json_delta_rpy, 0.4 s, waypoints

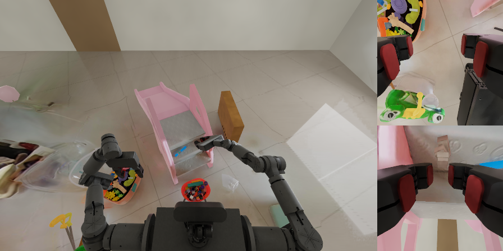R 751 -37 399, 54 36 -76, -56 83 0, 47. L 384 441 520, 1 2 -100, 1 -100 -2, 106. Camera -65 25 1623, 63 2 -77, 2 -100 -1

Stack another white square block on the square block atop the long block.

{"right": {"position": {"x": -0.2, "y": 0.1, "z": -0.1}, "rotation": {"roll": 0.0, "pitch": 0.0, "yaw": -0.2}, "grip": 1.00}, "left": {"position": {"x": 0.1, "y": -0.1, "z": 0.2}, "rotation": {"roll": -0.1, "pitch": 0.0, "yaw": 0.0}}}
